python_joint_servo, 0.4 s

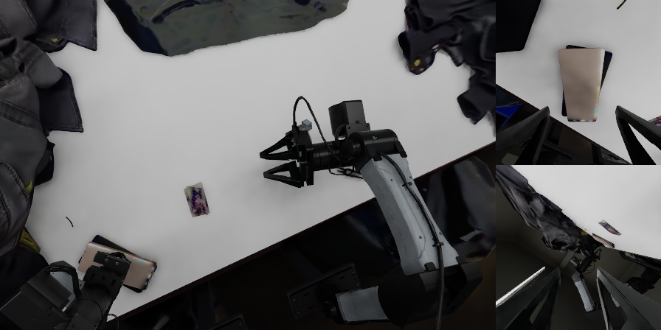R joints -13 123 90 -66 -75 44, 410 -99 136, 18 95 -26, -82 0 -57, 54. L joints 23 102 74 -63 0 -24, 290 296 72, -1 -1 -100, 74 -67 0, 95. Camera 493 36 701, -12 -16 -98, -32 -93 19
right.servo_j([-0.230, 2.153, 1.570, -1.155, -1.301, 0.769])
right.gripper.move(0.054)
left.servo_j([0.407, 1.783, 1.298, -1.103, 0.003, -0.420])
left.gripper.move(0.095)

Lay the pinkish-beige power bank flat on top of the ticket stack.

right.gripper.move(0.055)
left.servo_j([0.401, 1.787, 1.228, -1.031, 0.001, -0.422])
left.gripper.move(0.096)
